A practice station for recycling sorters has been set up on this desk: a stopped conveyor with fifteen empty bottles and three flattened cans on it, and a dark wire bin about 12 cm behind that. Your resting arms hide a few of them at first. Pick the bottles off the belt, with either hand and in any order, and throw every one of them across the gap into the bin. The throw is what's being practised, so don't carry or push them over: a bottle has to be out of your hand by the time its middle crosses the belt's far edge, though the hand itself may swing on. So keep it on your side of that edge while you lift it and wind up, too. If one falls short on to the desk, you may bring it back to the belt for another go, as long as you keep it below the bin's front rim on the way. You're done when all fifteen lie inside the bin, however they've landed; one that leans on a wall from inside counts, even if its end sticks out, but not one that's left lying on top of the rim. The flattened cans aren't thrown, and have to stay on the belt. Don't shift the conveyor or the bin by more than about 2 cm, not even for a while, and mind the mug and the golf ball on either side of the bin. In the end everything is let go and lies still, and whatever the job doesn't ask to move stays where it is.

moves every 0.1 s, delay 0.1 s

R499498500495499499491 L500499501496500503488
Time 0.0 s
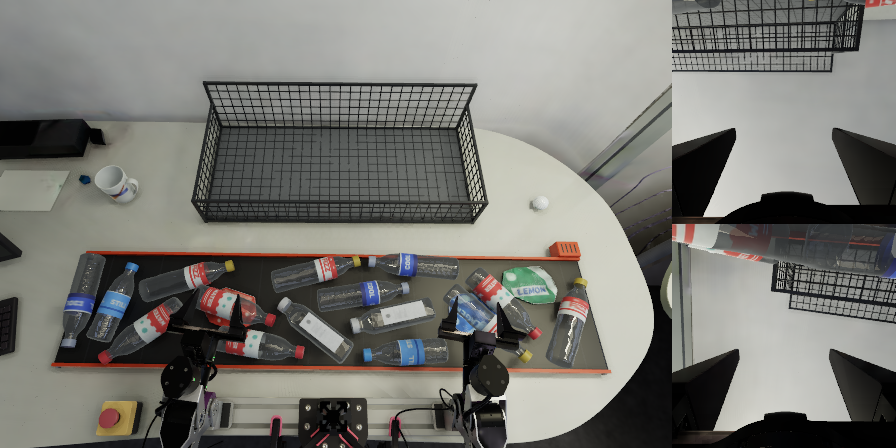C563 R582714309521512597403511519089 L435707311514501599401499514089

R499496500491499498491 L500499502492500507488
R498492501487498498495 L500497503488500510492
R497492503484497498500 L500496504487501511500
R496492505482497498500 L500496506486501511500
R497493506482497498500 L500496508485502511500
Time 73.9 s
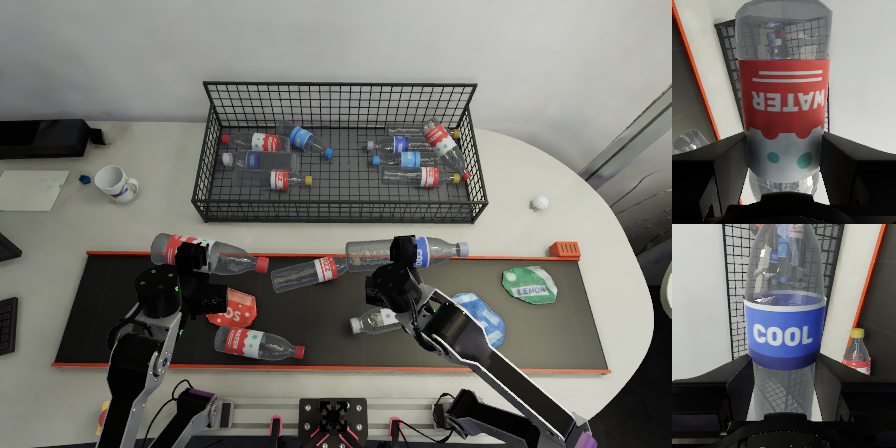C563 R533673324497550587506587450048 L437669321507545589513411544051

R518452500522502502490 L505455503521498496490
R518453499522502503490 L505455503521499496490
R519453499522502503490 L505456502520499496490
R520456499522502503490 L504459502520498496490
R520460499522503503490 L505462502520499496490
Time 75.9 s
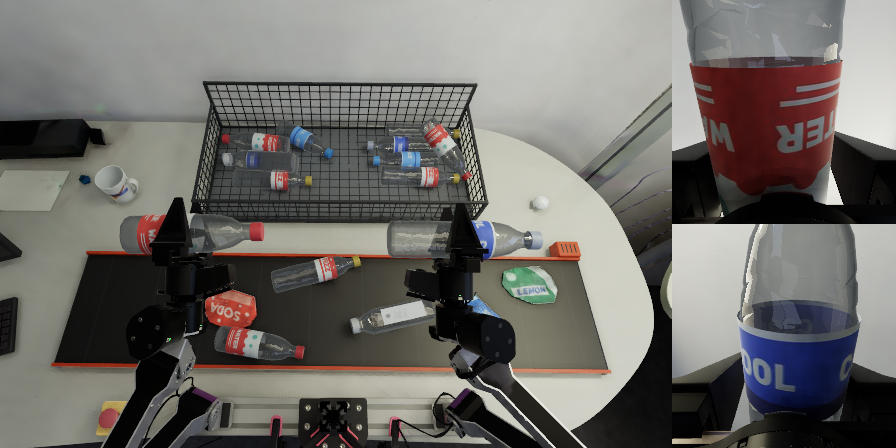C563 R547630324501461592500592539066 L441631325501461592499408461068

hold
hold
R499504501493500500460 L501503500493500500460
R497507501485500500460 L502506500485500500460
R496505499481499501460 L502503498482500500460
R495500497482498502460 L502499496483500499460
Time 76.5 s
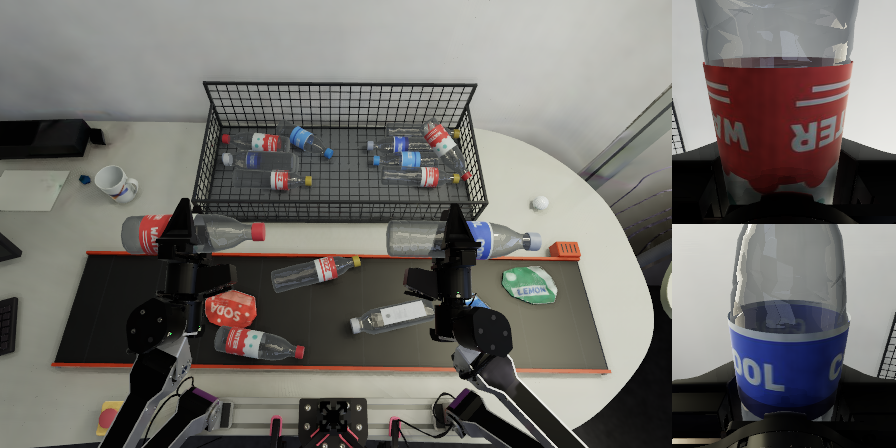C563 R547635325502479598501598521048 L441634326501478598501402478051

R495501498482499501460 L502500498482500499460
R494503499482499501460 L504502500481501500460
R493504500482499501490 L504502500481500500490
R494503500482499500490 L503501500482500500490
R494503500481500500490 L503501500482500500490
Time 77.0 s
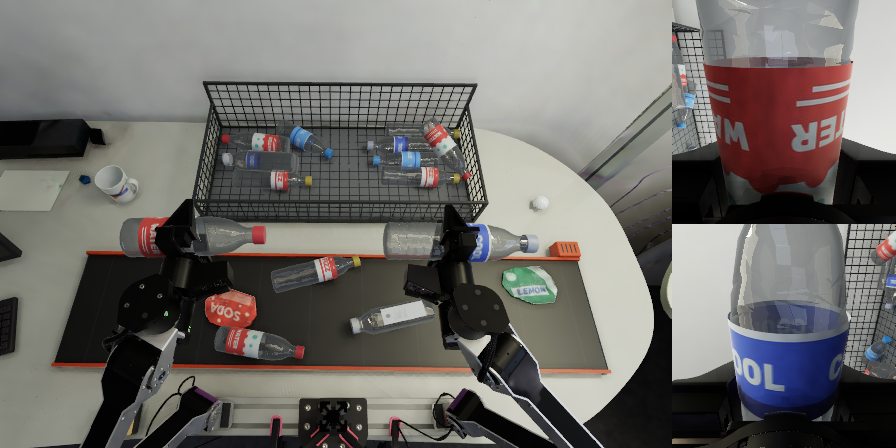C563 R545639325502511599500599489048 L442637325500512599501401512051

R493504501481499500490 L503502501481500499490
R491504501481498500490 L504503502481500499490
R492506502481499501490 L504503502481500500490
R492505502481500501490 L503503502481500500490
R493506503481500501490 L503503503482499500490
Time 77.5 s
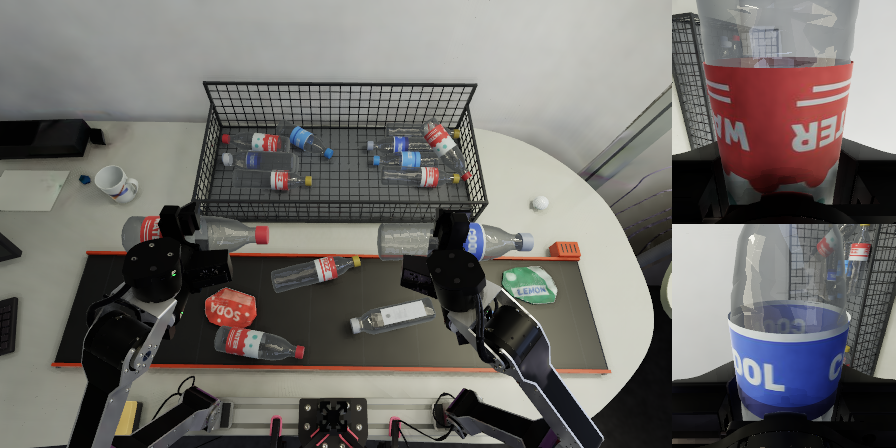C563 R543643324501543590500590457048 L443640324501544590502410544051

R493505503483500501490 L503502503484499500490
R495505504484500501490 L503502503485500500490
R496506517487500501490 L502503517488499500490
R498506530489501501490 L501505531490499499490
R500492546502501500519 L502492548502499500519
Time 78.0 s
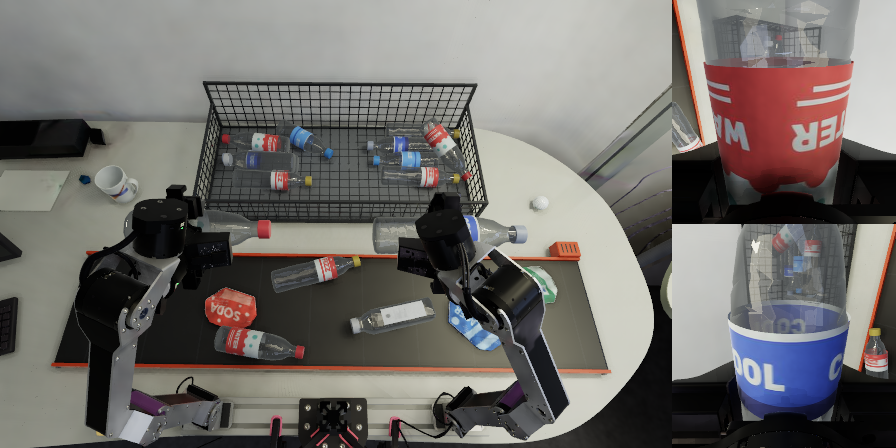C563 R541645328499564577500577436048 L444642328502564577501423564051

R500477557514501500519 L501477557514499500519
R500469559520501501517 L501467559521499499516
R502467557521501501500 L499466556521499499500
R502486532511501501514 L500486531511500500512
R501507508500500501514 L501506508500500500512
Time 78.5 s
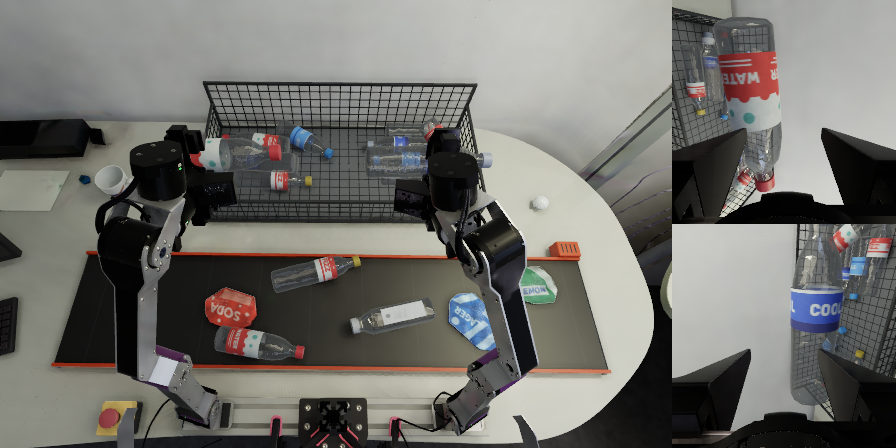C563 R541633353501541591499591459072 L445630353501541591500409541073

R499521492493498500508 L501521489493501501507
R500523487492498500500 L501524482492501501500
R500527484490498500500 L502529478491501501500
R499530483489498500500 L503532477490501500500
R499531482489498500500 L503533476489502500500
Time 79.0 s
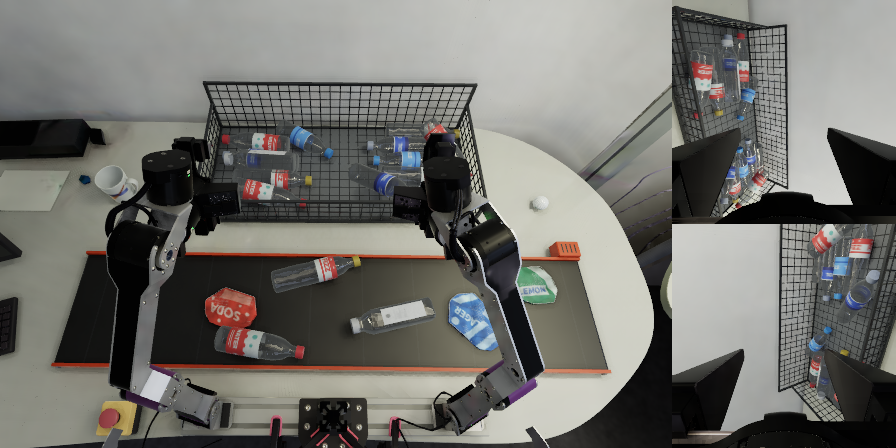C563 R541645348500553585502585447080 L445642346501554584502416554080

R499532482489498499500 L503533476489502501500
R499533482489497499500 L503534476489501501500
R498533482489497500500 L503534476489501501500
R498533481488497500500 L502534476489502501500
R498532481488497500500 L502534477489502501500
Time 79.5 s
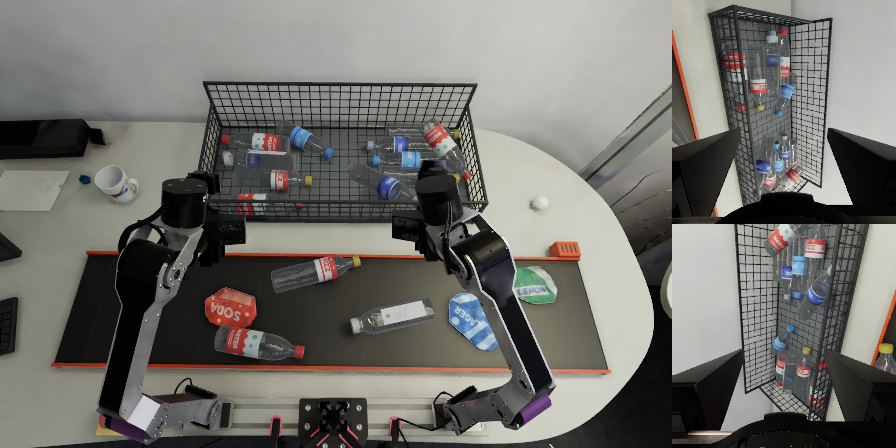C563 R542660341499567574505574433080 L446657336502567574505426567080

R498532481489498500500 L502534476489501501500
R498533481489498499500 L503534476489501501500
R498533481489497499500 L503534476489502500500
R497533482488497500500 L502534477489502500500
R498532482488498500500 L501534476488501501500
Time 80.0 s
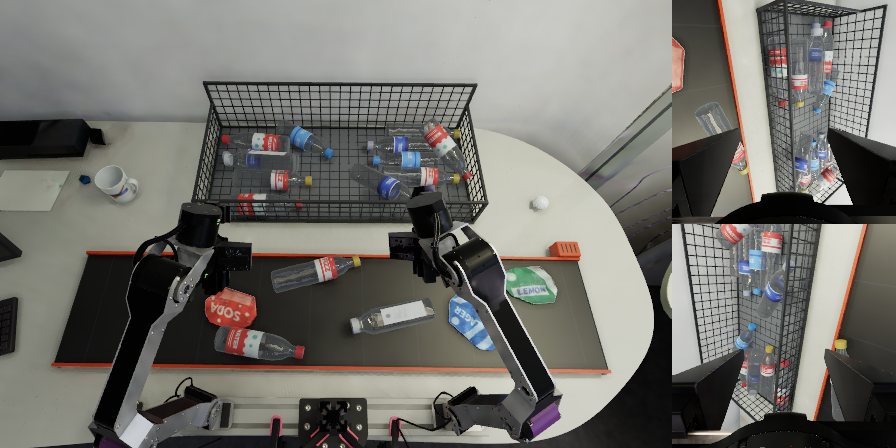C563 R541675334497579561509561421080 L447673326504579561508439579080

R499533481488498500500 L502534476488501501500
R499533481489498499500 L503534477489502501500
R499533481489498499500 L502534477489502501500
R498532482488498500500 L502534476489502501500
R498532482488498500500 L502533476489501501500
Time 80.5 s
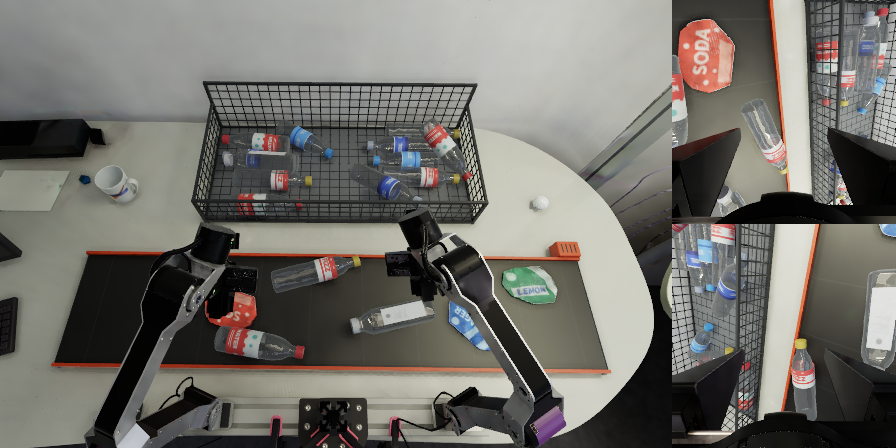C563 R541691326497589546513546412080 L448689317504589545510454588080

R498532482489498500500 L502533476489501501500
R499533482489498499500 L502534476489502501500
R498532482489498499500 L501534476489502502500
R498532482488498500500 L501534476489501502500
R498533482488498500500 L502533477489501501500
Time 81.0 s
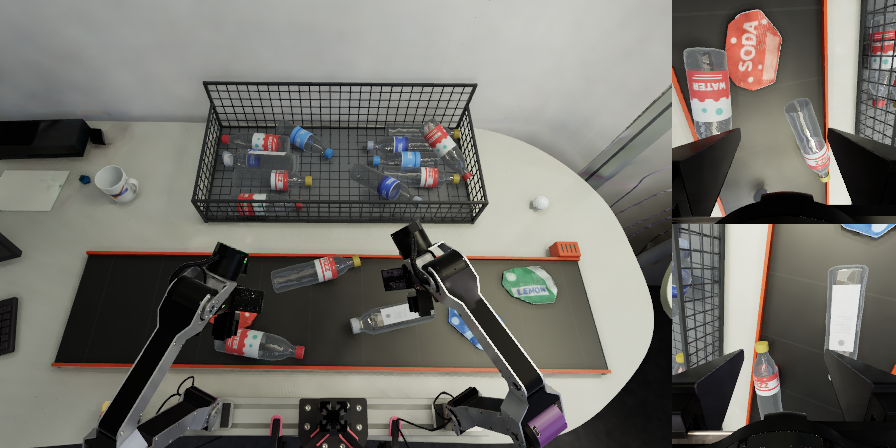C563 R541705319498596529516529406080 L449704306503596529513471595080

R499533482488498499500 L502533477489502501500
R499534482488498499500 L502533477489502501500
R498532483489498499500 L502532478489501501500
R498521488492499500500 L501521485493501501500
R498518490493498500500 L500518487494501501500
